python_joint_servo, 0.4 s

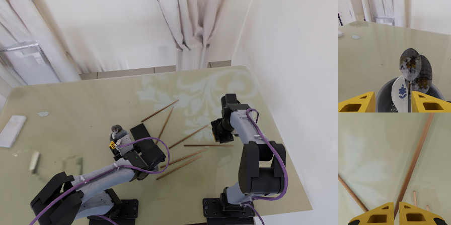R joints -1 91 60 -56 -9 77, 278 -208 70, 6 15 -99, -97 -21 -9, 0. L joints -50 71 32 -46 -79 -81, 234 205 153, 76 62 -19, 62 -78 -7, 27. Camera -93 -16 915, 51 2 -86, -1 -100 -2
right.servo_j([-0.013, 1.581, 1.044, -0.976, -0.154, 1.342])
right.gripper.move(0.000)
left.servo_j([-0.869, 1.234, 0.552, -0.808, -1.385, -1.413])
left.gripper.move(0.027)

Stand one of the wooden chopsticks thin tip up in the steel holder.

right.servo_j([-0.023, 1.584, 1.046, -0.997, -0.171, 1.360])
right.gripper.move(0.026)
left.servo_j([-0.869, 1.234, 0.552, -0.808, -1.385, -1.404])
left.gripper.move(0.028)
